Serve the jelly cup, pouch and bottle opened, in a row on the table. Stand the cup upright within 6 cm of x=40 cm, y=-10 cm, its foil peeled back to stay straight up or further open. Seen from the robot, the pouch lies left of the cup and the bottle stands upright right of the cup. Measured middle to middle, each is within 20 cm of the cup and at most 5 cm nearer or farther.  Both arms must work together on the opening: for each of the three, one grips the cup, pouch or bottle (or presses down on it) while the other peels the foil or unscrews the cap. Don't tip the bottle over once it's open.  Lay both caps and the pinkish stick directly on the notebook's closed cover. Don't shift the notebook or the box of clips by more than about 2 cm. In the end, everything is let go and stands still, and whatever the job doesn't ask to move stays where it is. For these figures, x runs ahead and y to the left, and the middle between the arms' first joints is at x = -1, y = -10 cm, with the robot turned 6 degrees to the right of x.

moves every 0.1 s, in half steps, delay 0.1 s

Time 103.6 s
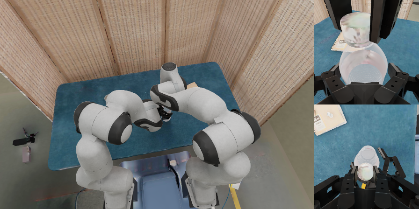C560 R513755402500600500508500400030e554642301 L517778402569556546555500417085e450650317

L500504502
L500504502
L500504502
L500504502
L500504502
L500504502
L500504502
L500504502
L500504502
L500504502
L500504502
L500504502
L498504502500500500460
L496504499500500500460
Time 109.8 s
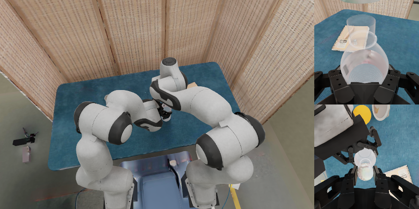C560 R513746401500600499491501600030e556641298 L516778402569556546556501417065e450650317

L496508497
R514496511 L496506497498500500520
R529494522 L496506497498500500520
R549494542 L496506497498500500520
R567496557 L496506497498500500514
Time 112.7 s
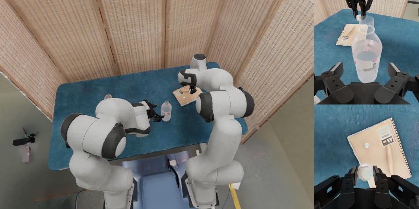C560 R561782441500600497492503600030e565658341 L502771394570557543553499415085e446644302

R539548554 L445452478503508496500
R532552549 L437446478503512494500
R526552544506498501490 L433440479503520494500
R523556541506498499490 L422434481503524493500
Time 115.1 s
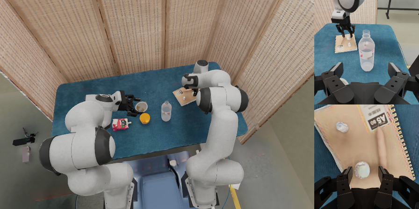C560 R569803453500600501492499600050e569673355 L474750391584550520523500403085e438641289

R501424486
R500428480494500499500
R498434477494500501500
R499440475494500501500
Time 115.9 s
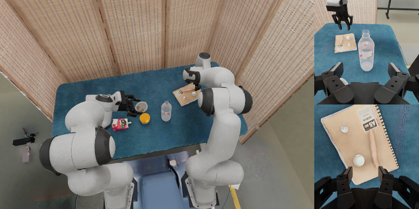C560 R570788454500600503492497600050e569667350 L474750391584550520523500403085e438641289

R496468477494500501500
R497466475494500501500
R497466475494500501500
R497470475494500501500
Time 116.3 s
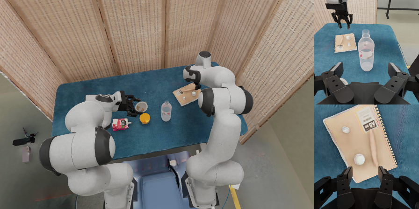C560 R570785454500600503492497600050e569666349 L474750391584550520523500403085e438641289

R497476475494500501500
R495480475494500501500
R495484475494500501500
R495486475494500501500
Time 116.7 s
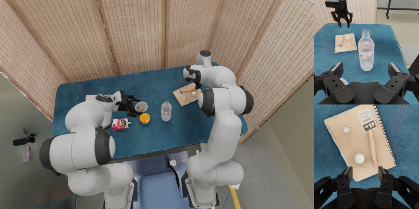C560 R570783454500600503492497600050e569665348 L474750391584550520523500403085e438641289

R496486479
R497490483
R498494487
R499500494
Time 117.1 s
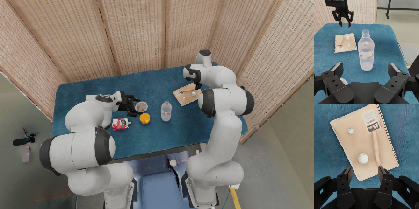C560 R569782452500600500491500600050e569663347 L474750391584550520523500403085e438641289

hold
hold
R497502504
R499502504
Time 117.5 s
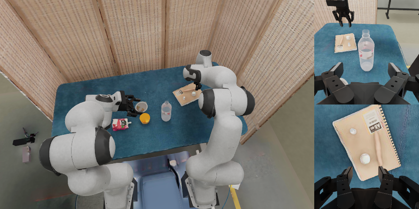C560 R569782451500600500492500600050e569663346 L474750391584550520523500403085e438641289

R499502506
R499502504
R499502504
R499500504
R499500504
R501500504
R501502504
R501500504
R501500504
R501502504
R501500504
R499500504
R499502506
R499502504
R499502504
R499502504
R499502504
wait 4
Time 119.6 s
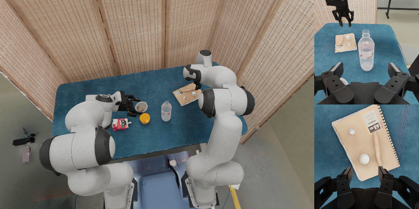C560 R569782451500600500492500600050e569663346 L474751391584550520523500403085e438641289

hold
hold
hold
hold
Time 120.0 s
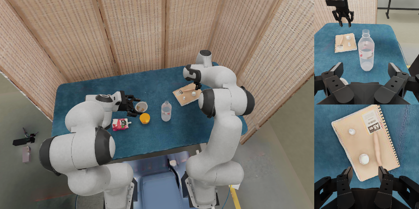C560 R569782452500600500492500600050e569663346 L474751391584550520523500403085e438641289

done
